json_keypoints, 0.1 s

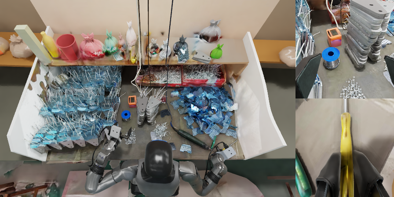R 144 -412 13, 49 -51 -71, -82 -55 -18, 15. L 224 195 199, 89 -31 -33, -32 -95 2, 82. Camera -107 45 1157, 47 2 -88, 4 -100 0
{"right": {"points": [84.7, -351.0, 97.9, 157.8, -402.6, 16.1, 129.6, -421.5, 10.0]}, "left": {"points": [117.2, 232.9, 237.9, 207.8, 147.2, 200.1, 240.7, 243.5, 197.6]}}

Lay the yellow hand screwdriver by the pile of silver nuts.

{"right": {"points": [77.2, -357.6, 127.3, 148.2, -409.1, 44.9, 132.6, -421.2, 41.5]}, "left": {"points": [117.2, 232.8, 237.9, 207.7, 147.1, 200.0, 240.7, 243.4, 197.6]}}
